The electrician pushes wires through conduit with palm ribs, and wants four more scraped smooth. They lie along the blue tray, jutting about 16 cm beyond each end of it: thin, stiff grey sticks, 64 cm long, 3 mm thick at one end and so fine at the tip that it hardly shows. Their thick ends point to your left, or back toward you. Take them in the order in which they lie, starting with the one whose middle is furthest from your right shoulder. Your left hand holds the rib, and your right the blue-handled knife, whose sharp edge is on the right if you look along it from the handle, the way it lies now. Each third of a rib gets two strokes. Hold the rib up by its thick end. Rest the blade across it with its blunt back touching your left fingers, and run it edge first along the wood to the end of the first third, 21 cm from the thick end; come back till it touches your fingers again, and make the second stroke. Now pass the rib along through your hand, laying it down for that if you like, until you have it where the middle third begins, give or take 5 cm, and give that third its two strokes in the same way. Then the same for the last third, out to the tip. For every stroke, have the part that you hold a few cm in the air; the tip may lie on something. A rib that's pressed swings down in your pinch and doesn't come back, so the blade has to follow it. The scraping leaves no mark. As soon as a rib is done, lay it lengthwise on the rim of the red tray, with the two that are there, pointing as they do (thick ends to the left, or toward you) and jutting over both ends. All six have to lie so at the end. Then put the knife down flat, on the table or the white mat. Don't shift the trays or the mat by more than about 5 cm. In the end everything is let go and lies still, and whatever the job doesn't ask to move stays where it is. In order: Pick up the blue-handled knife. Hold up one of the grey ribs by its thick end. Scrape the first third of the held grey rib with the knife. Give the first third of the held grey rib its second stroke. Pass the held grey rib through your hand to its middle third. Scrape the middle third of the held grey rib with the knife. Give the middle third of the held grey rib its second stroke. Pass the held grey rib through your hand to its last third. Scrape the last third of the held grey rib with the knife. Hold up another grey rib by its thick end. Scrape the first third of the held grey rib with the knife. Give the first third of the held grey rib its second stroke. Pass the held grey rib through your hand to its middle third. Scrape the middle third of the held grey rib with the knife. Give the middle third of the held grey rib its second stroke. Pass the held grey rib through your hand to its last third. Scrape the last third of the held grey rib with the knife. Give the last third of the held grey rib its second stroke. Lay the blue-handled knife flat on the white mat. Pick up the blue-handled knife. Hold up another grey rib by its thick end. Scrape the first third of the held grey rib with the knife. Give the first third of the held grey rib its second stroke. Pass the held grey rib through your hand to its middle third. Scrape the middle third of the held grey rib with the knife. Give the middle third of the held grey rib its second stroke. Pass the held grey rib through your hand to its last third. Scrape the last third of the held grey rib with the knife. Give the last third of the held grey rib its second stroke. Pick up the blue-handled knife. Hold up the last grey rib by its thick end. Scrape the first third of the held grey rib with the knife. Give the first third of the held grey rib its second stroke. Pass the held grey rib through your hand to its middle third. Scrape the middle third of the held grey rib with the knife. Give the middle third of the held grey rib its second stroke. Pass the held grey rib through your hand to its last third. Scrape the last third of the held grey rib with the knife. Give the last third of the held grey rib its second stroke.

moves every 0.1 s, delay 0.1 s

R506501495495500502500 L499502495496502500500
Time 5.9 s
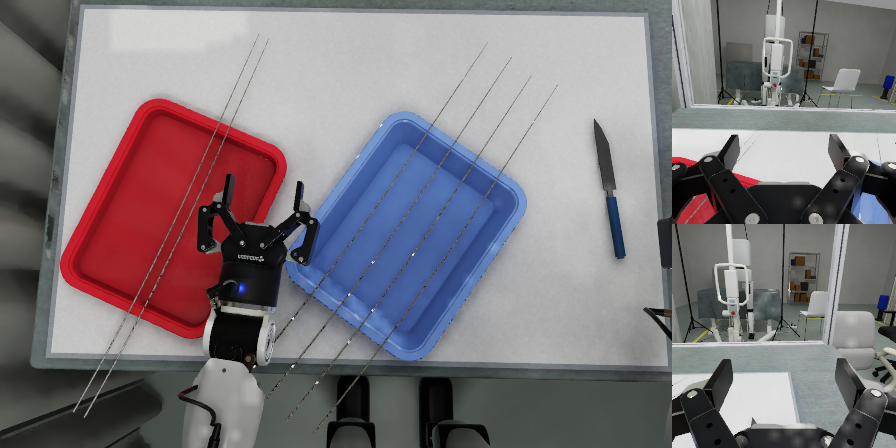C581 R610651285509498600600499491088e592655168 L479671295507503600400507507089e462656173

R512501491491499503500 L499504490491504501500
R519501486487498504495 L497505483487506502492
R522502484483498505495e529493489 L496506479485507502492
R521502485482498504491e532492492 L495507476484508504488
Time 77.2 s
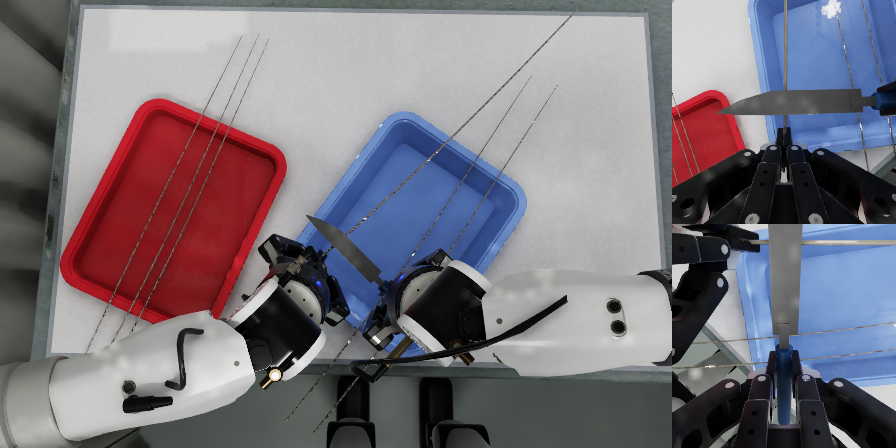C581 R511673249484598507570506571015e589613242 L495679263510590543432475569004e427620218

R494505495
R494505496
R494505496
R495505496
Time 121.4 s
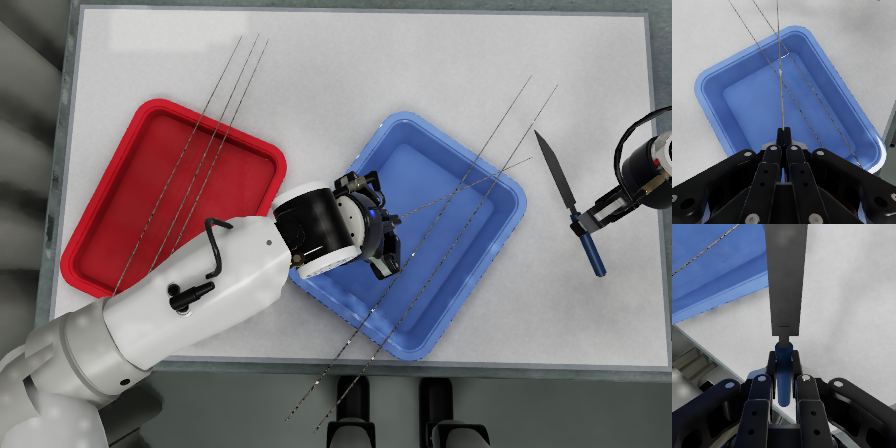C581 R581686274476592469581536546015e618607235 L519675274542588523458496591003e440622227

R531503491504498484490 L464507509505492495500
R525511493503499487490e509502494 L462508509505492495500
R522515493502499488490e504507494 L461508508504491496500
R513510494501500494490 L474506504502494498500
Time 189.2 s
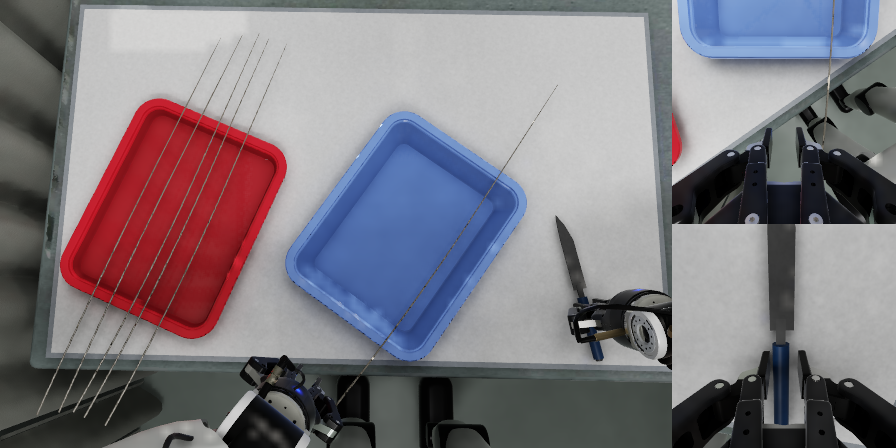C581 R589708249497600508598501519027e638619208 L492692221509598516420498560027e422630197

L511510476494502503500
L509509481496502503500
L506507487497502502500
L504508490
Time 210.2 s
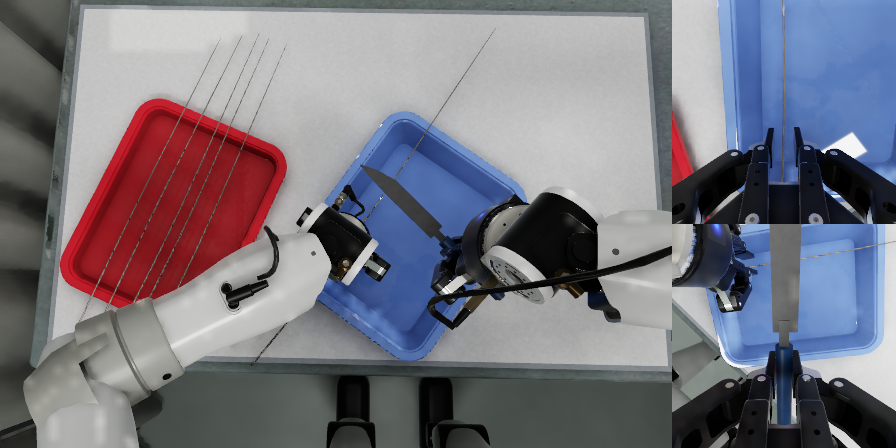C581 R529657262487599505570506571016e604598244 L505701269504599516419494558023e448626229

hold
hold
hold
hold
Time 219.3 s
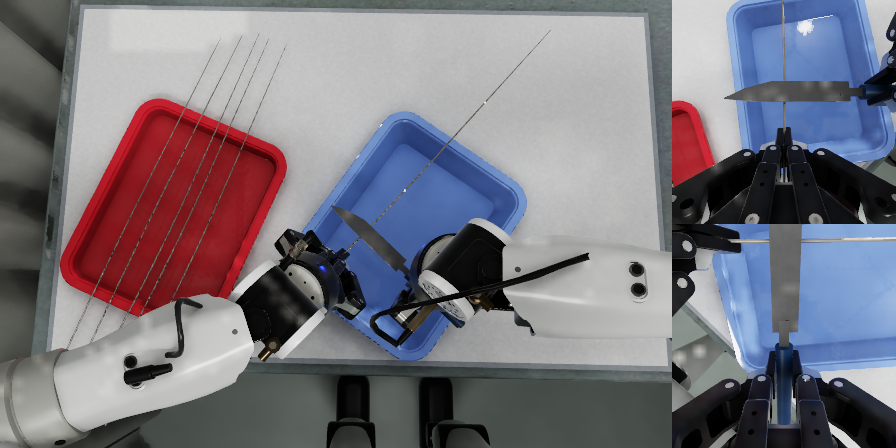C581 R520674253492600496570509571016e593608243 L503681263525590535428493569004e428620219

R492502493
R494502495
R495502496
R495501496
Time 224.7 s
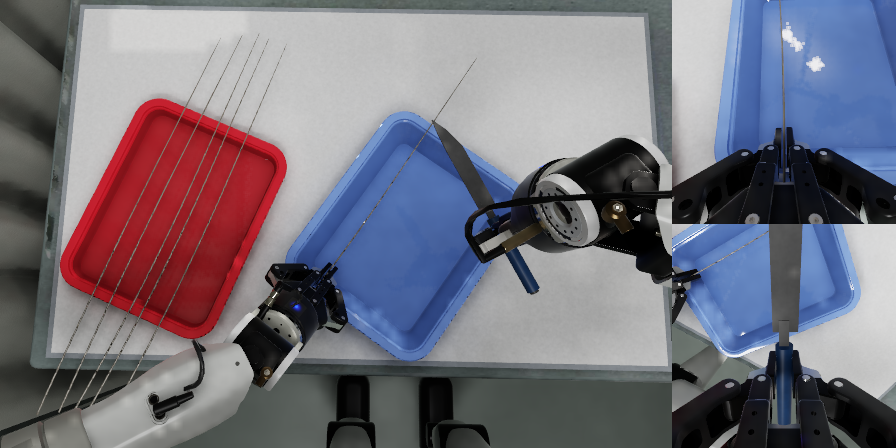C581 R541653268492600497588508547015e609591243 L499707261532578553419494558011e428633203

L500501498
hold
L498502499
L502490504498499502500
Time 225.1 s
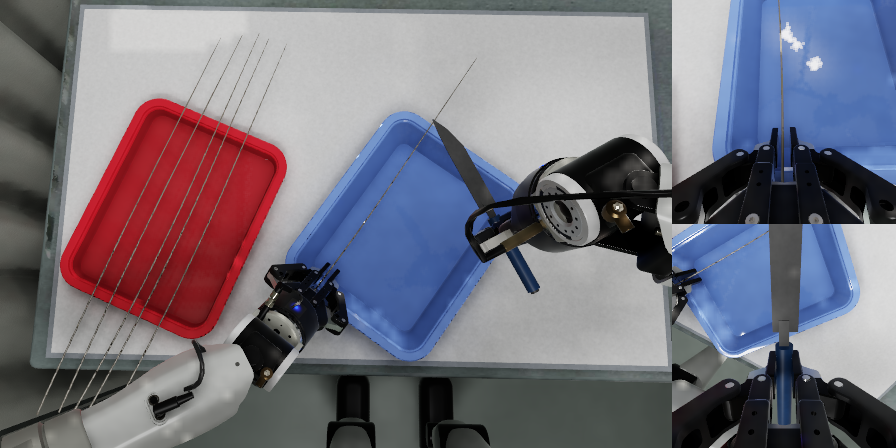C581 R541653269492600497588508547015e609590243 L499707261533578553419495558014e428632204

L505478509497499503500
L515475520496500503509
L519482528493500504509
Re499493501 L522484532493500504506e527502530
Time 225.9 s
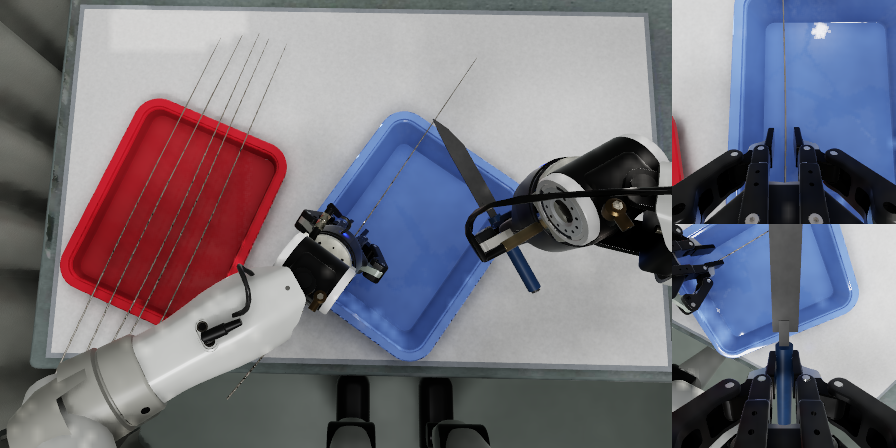C581 R541653269493600497588508547015e609589244 L509699276519591537418495557022e443631221

L521498528494500504500
L518499523494500504500
L514500518495500503500
L510499512497500502500
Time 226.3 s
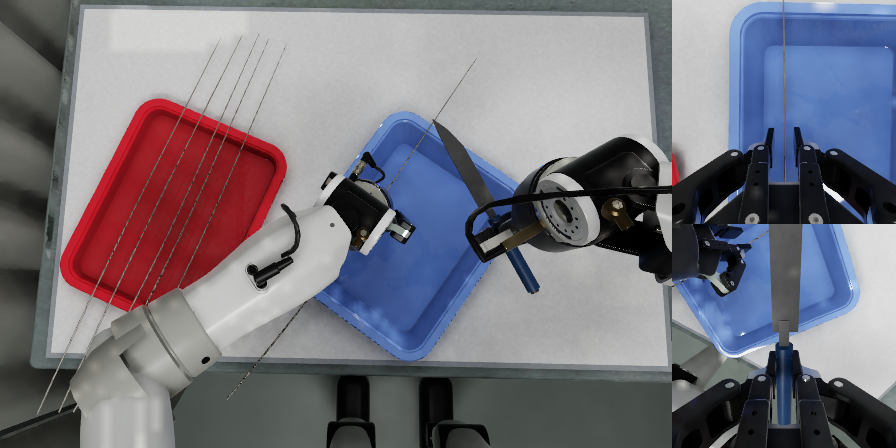C581 R541653269492600497588508547015e609589244 L517699286513595527418495557022e458628232

L508500509498500502500
L507502508498500502500
L507502507498500501500
L506502506498500501500
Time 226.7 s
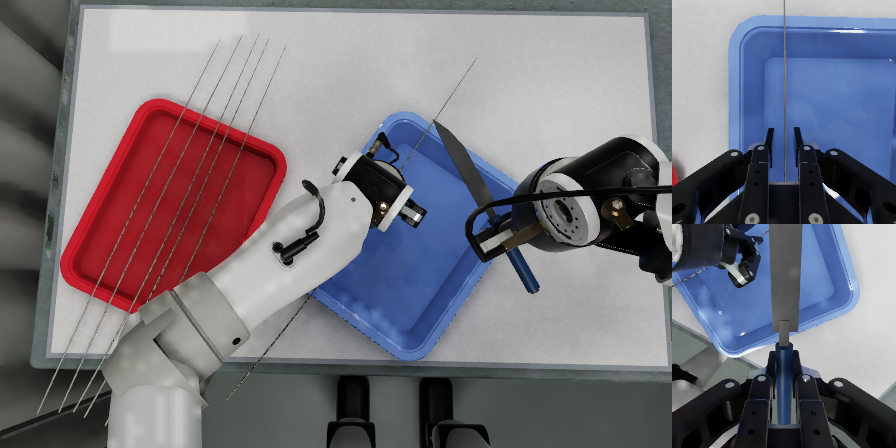C581 R541653269492600497588508547015e609589244 L519700289511596525418495556022e464627234

L505502506498500501500
L506501505498500501500
L505501505
Re499494501 L505501504498501501500
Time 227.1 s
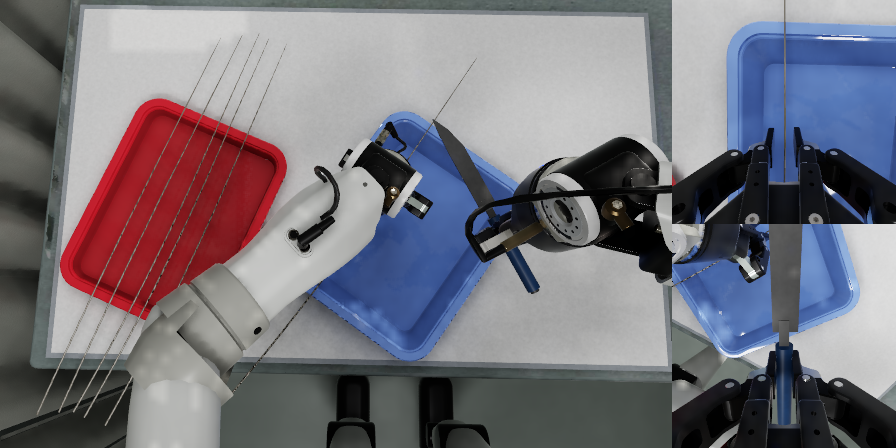C581 R541653269492600497588508547015e609588244 L520701291509597522417495556022e469626236

Re499494501 L503501503
L502499501
hold
hold
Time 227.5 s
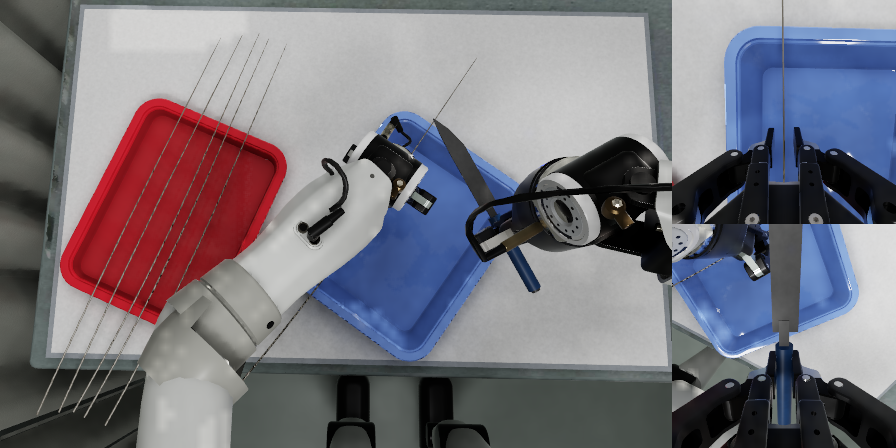C581 R541653269493600497588508547015e609587244 L521701292509597521418495557022e472625237

hold
hold
hold
hold
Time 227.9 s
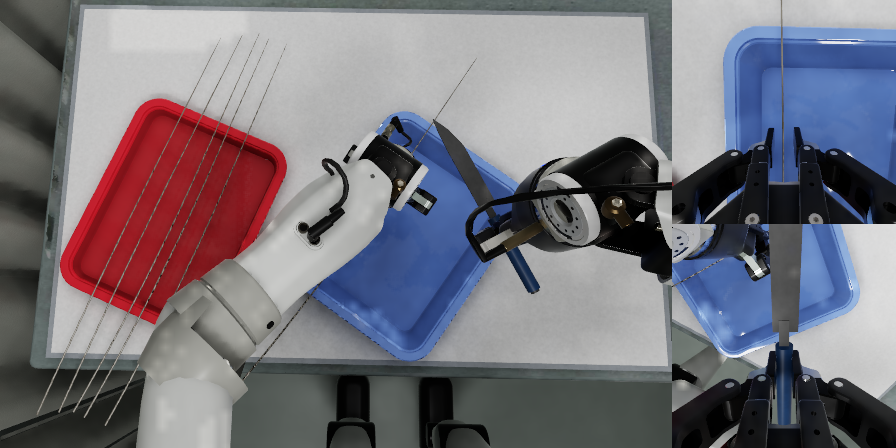C581 R541653269492600497588508547015e609587244 L521701292509598520418495557022e473625237

hold
R500500499499500499490 L501510501
R500500499498500499490 L502520502
R500500499497500499490 L504520500500500500496
R500500499497500498490 L504516499
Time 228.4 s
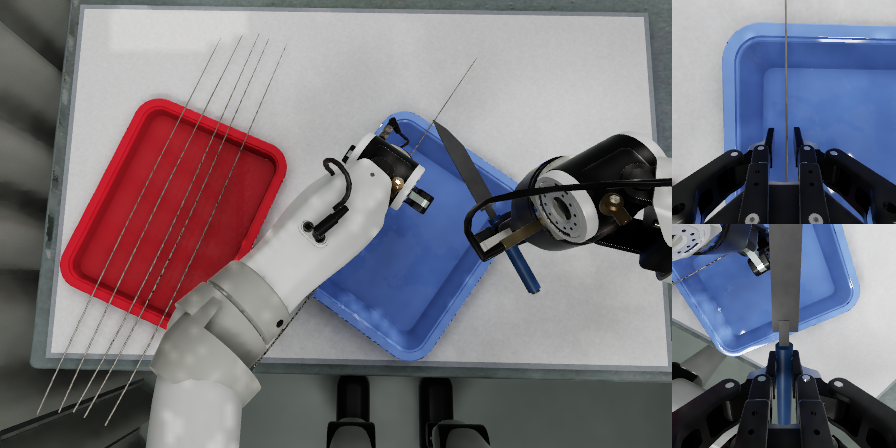C581 R541653268493600495588509546015e608587244 L521706293508597521418495557022e475626236

R500500499497500498490 L502509500500500500478
R500500499497499498490 L502503499500500500480
L501489498501501499491
L500477497501502499500
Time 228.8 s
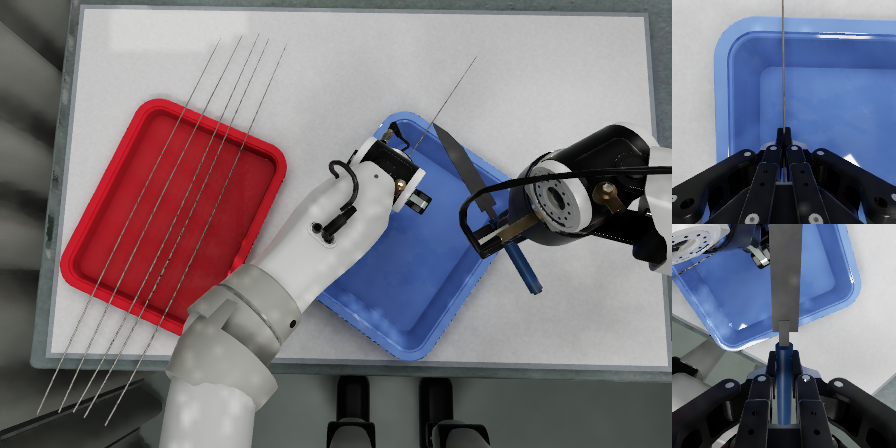C581 R541653268495600492588508547015e607586245 L522707292509597521418495557004e476626236

L495470494502505498500
L495466492504509496500
L493473493504508497497
Re499494501 L492474490504509496497
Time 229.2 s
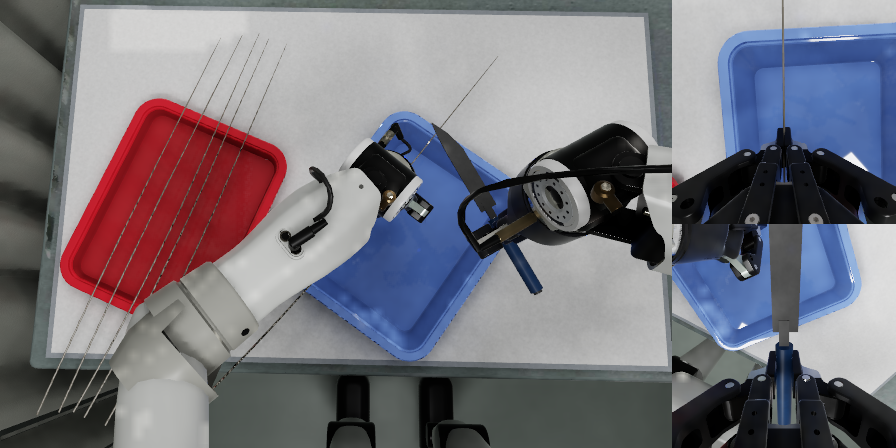C581 R541653268496600491588508547015e607586245 L521695289515596523424496565004e463624236

Re499494501 L493471485505512494497
R500499502 L493482491503508496497
L493485490503508496497
L495479485504513494497
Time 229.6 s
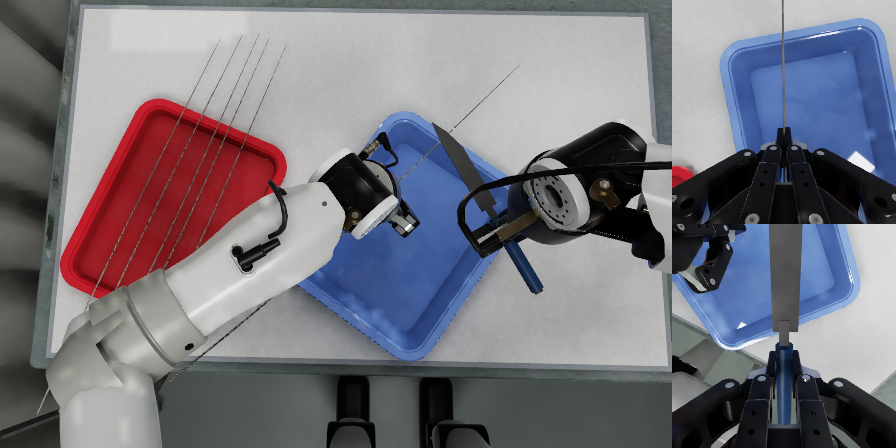C581 R541653268496600491588508547015e606585245 L519687285524594525433497574004e452622234

L490477483504514493497
L490479483504513493497
R490507494 L492484486503511494497
R479515488 L493488489502509495497
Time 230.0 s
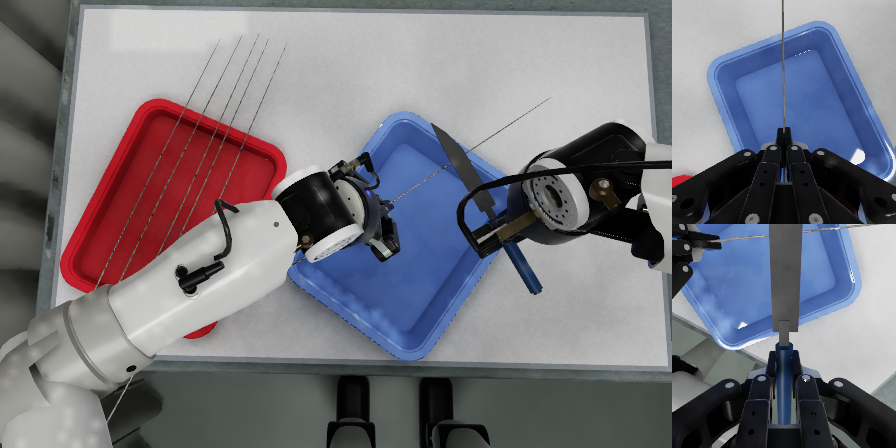C581 R540653268496600492588508546015e605586246 L517677277539589523451499587004e441620230

R473520483 L496493494501504497497
R475519484 L498498499
R479517487
R483514490
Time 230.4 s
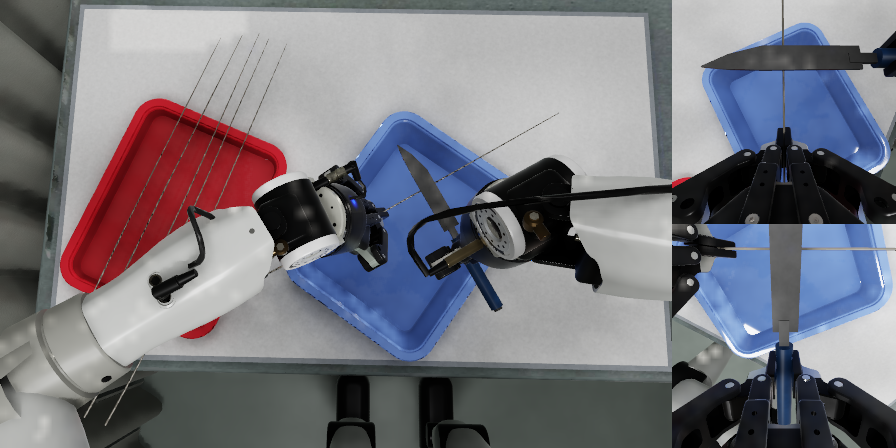C581 R531660263496600491588508547015e598590247 L516676276541588523454499589004e438618229

R489509493
R492508495
R493508496
R494508495
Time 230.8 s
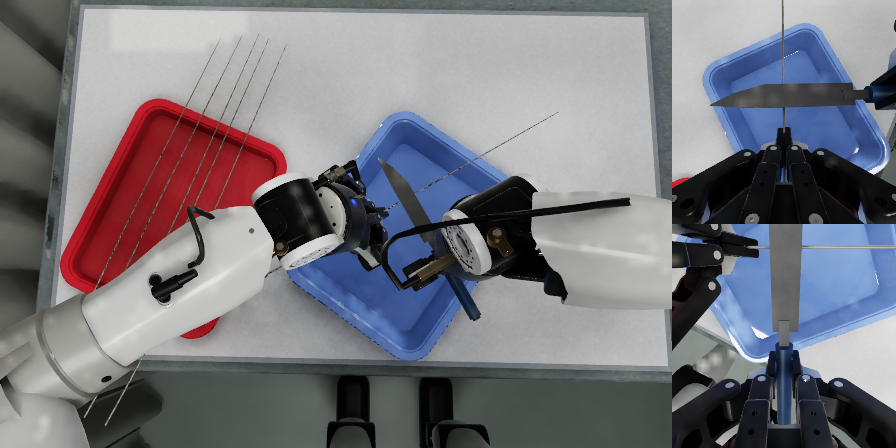C581 R526664261496600491588508547015e594594247 L516676276542588523454499589004e438619229

R495507496
R496506497e494498501
R496505497e494497501
R496504499
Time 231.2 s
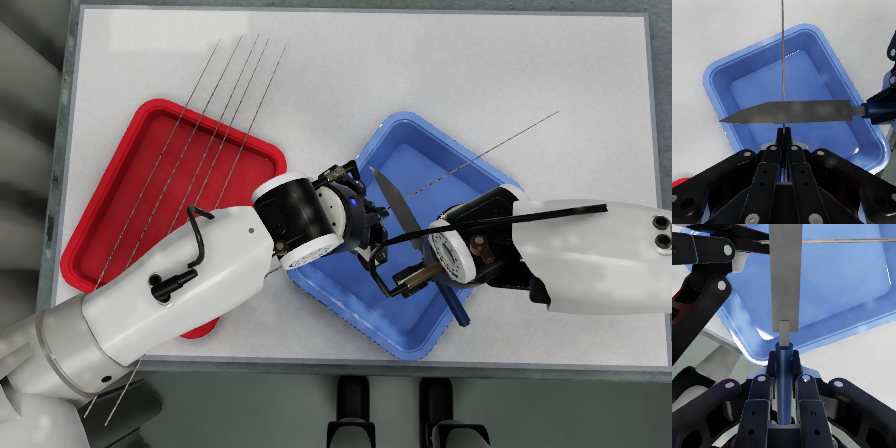C581 R524666259496599491588508547015e592595247 L516676276542588523454499589004e438619229

R495505498
R497504498
R500502498
hold
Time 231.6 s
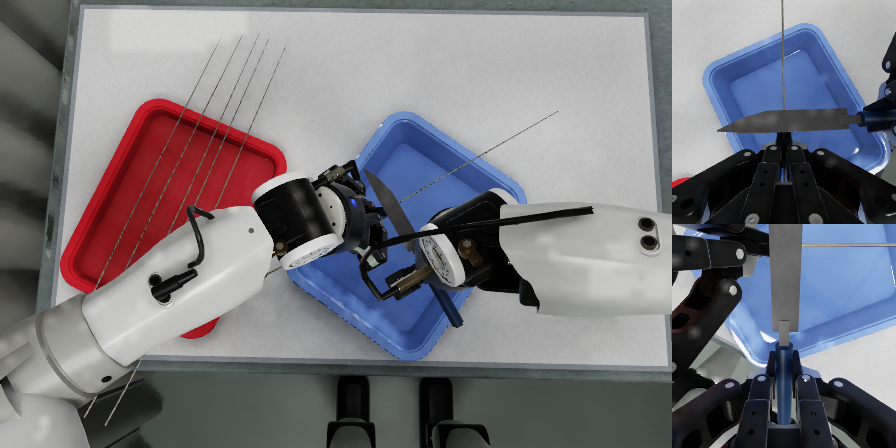C581 R522667258496599491588508547015e590595247 L515676276542588523454499589004e438619229

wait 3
L503499501500500500509
L505498502
L503498502
L501498501
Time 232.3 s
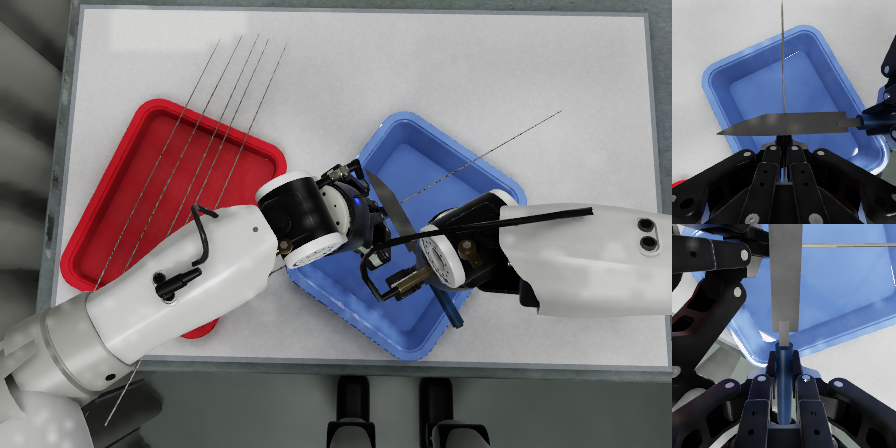C581 R523668258496600491588508547015e590595247 L517676276542588522454499589004e439619229

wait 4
R507499504
R515497508
R526497514
R532496518
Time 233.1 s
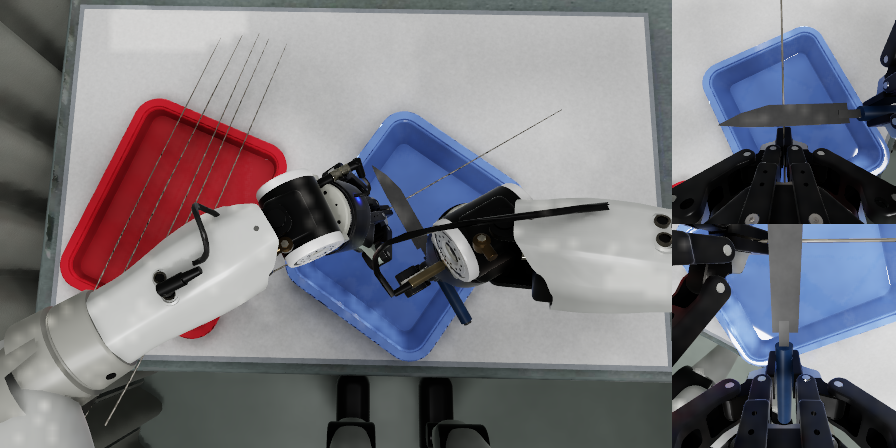C581 R526667260495599490588509547015e593594247 L517675276542588523454499589004e439619229

R525497515
R524498515
R529499517
R534499520
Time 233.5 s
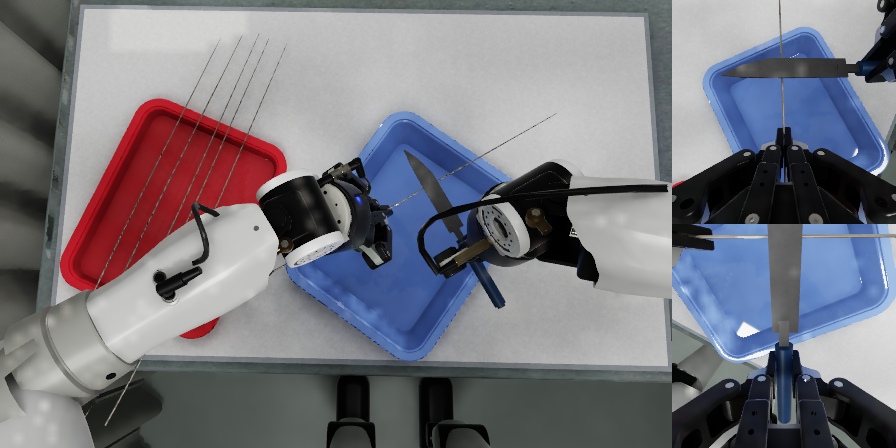C581 R537667265495599490587509548015e602592246 L517675276542588523454499589004e439619230

R534499519500502501490
R534500519
R535501519
R523501513
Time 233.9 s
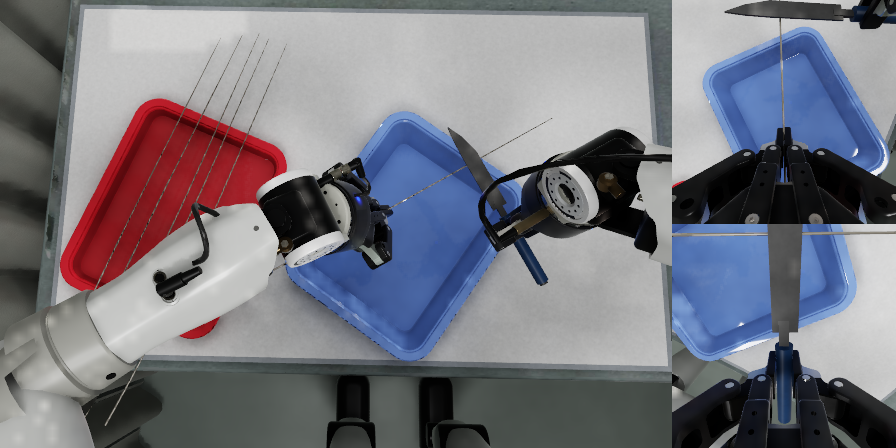C581 R550667272494599490588510547015e610590243 L517675276542588523454499589004e439619230

R523501513500501500490
R528502516500500501490
R535503519
R523502512500501501490
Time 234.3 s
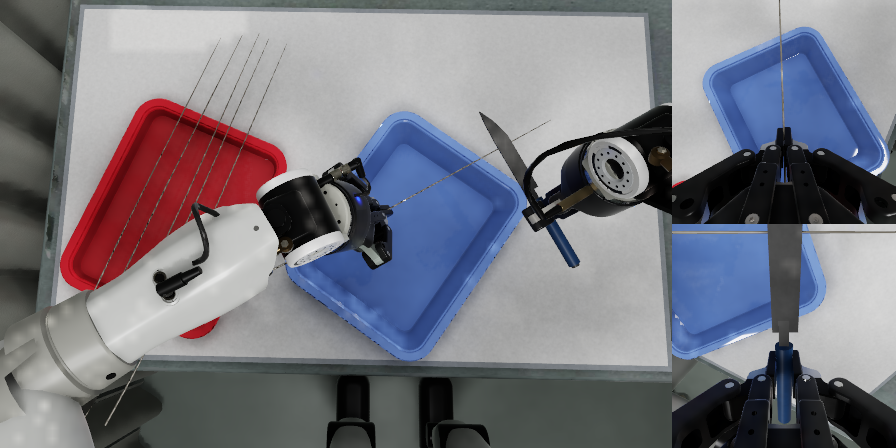C581 R562668278493599490587511547015e615590241 L517675276542588523454499589004e439619230

R522502512e509506494
R528504515499501501490
R526504513
R522501512
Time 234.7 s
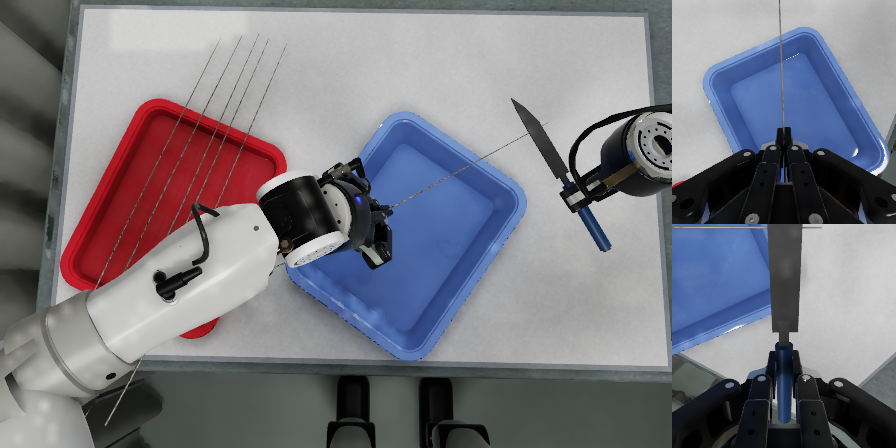C581 R571669282492599488587513547015e619592239 L517675276542588523454499589004e439619230

R521499512
R504494503
R484489493
R470489487
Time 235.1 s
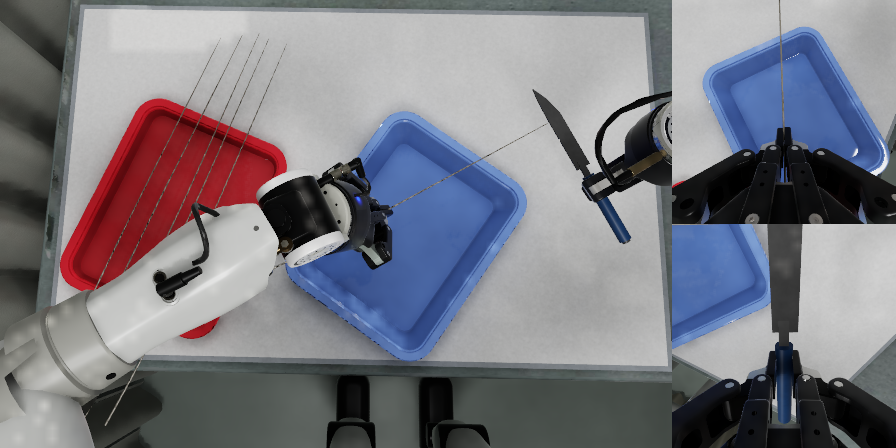C581 R574668283492599488588513546015e619592239 L517675276542588523454499589004e439619230

R467493486
R465496485e492506503
R477497492e494506502
R477500490
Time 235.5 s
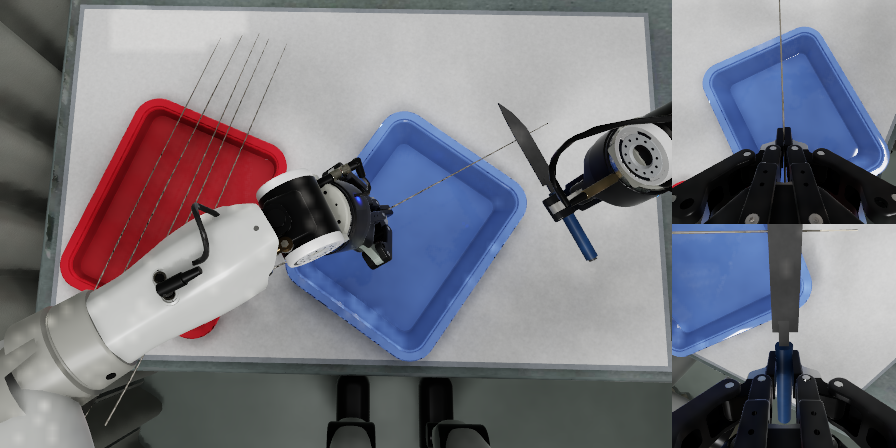C581 R562666277492599488588513546015e617592240 L517675276542588523454499589004e439619230

R472500487
R464500484
R476500490
R476501490
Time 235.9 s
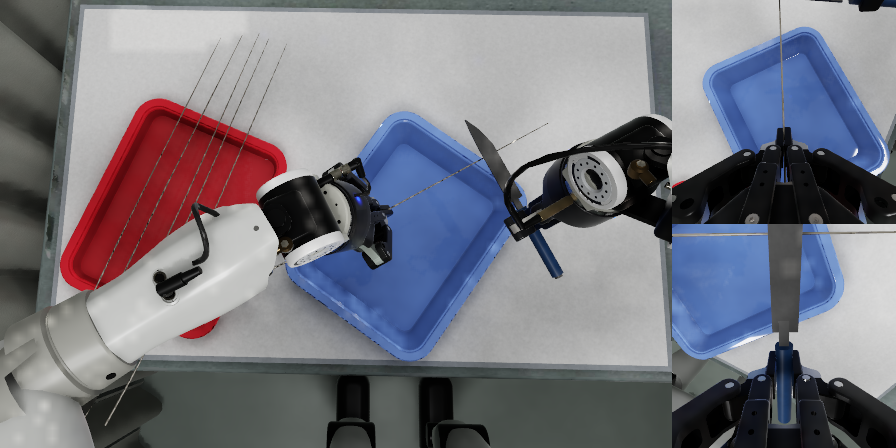C581 R553667273492599488588512546016e613594242 L517675276542588523454499589004e439619230

R472502487
R465502483
R476501489
R476501489e487511502
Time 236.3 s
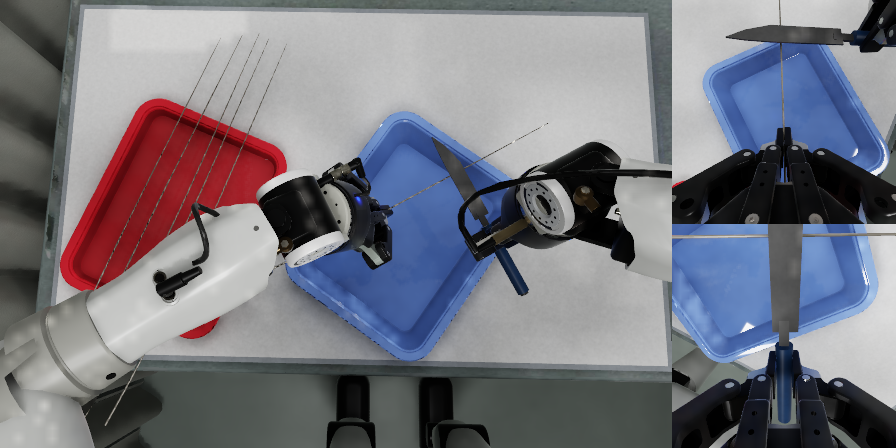C581 R542668268492599488588512546015e607596243 L517675276542588523454499589004e439619229

R474502488e485512502
R472503486
R477502490
R485500494
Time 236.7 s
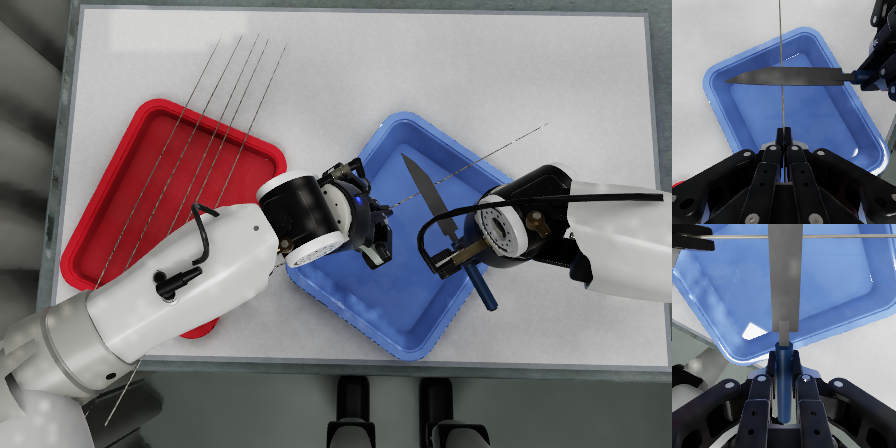C581 R533669263492599488588512546015e601600244 L517675276542588523454499589004e439619229

R488500495
R488500496
R488500495
R491500497
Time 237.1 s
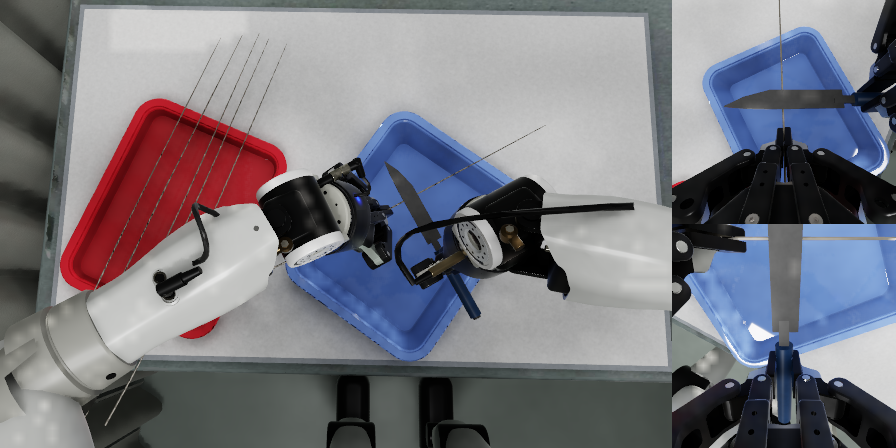C581 R528670261492599488588512546015e597601245 L517675276542588523454499589004e439619229

R492500498
R492499498
R492499497
R492500498
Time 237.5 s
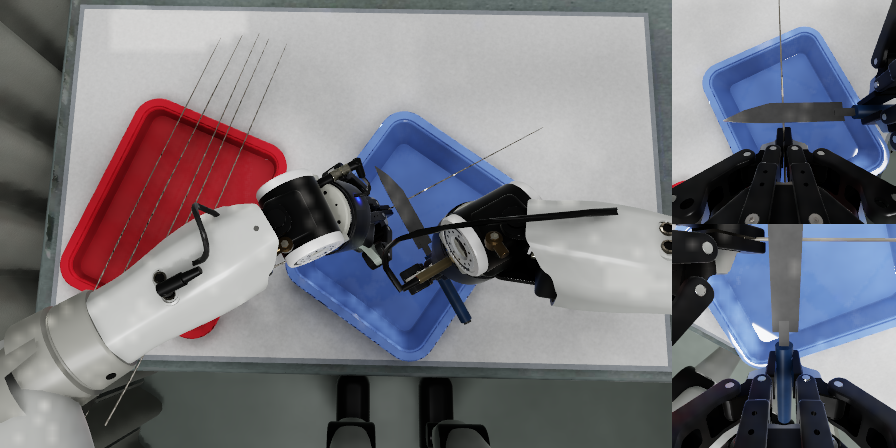C581 R525670259492599488588512546015e595601245 L517675276542588523454499589004e439619229

R494500499
R497499500
R498499500
hold
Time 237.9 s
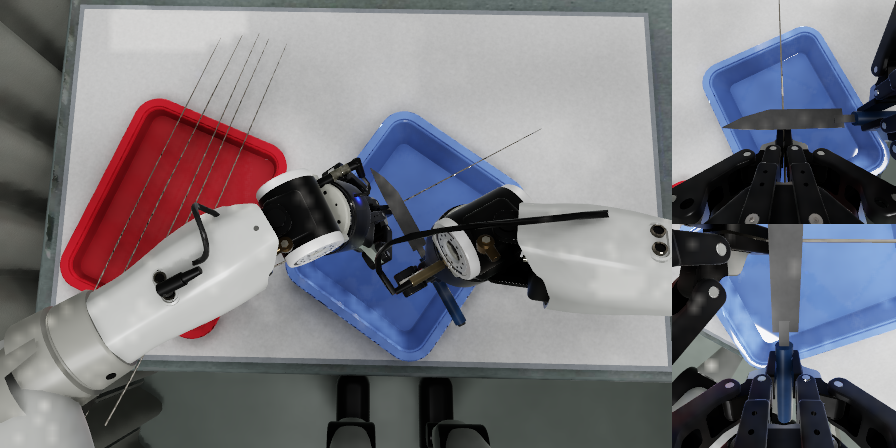C581 R524670259492599489588512546015e594602245 L517675276542588523454499589004e439619229

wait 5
R507500504498499505490
R514501507496499509490
R528506513495502507490
R534508517496502506490
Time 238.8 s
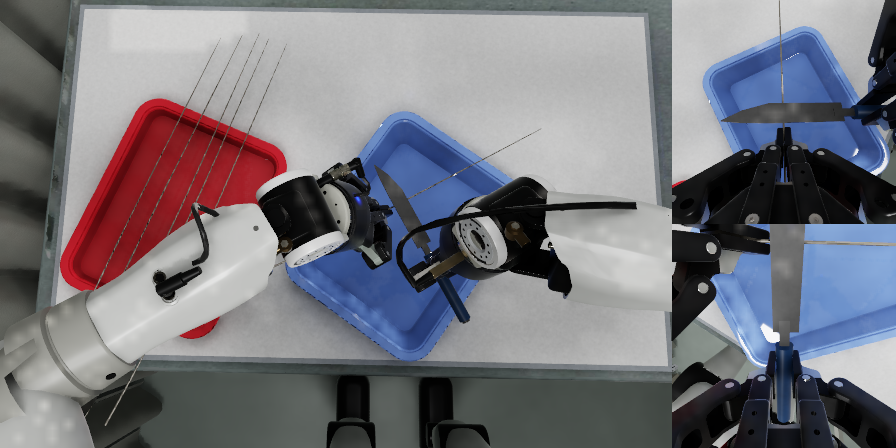C581 R527670260484597485585522548015e599603244 L517675276542588523454499589004e439619229

R527506513497502503490
R526508512498502502490
R529510514498500504490
R535512517497501504490
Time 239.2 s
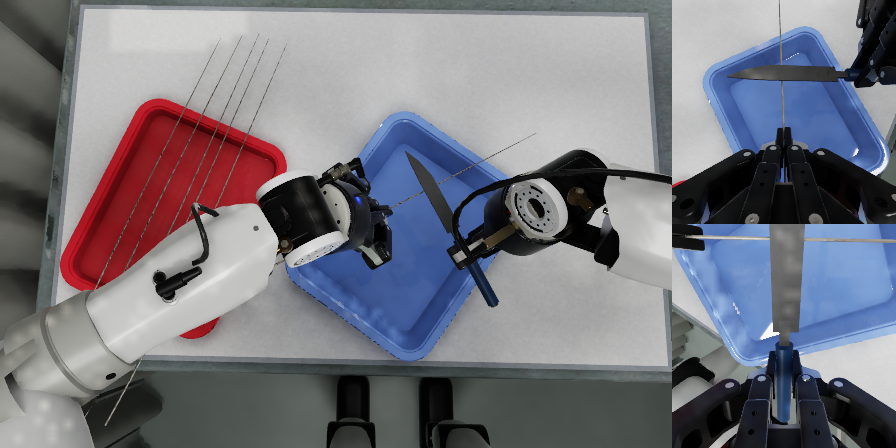C581 R538672266476595481583530547015e609604240 L517675276542588523454499589004e439619229

R535512516497502503490
R534513516498502502490
R535513516498502502490
R523508510
